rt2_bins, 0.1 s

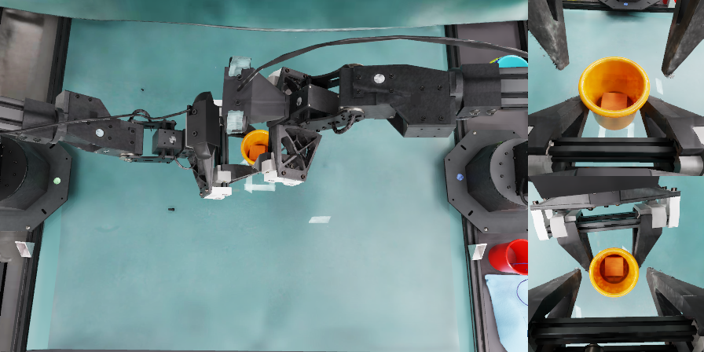R 20 -5 208, 1 50 -87, 100 -4 -1, 67. L 19 -4 145, 4 -90 -44, -100 -4 1, 47. Camera -166 -14 783, 22 0 -97, 0 -100 0

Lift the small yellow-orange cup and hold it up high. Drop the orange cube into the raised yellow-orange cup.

0 128 120 134 128 128 128 0 128 128 128 128 128 128 244
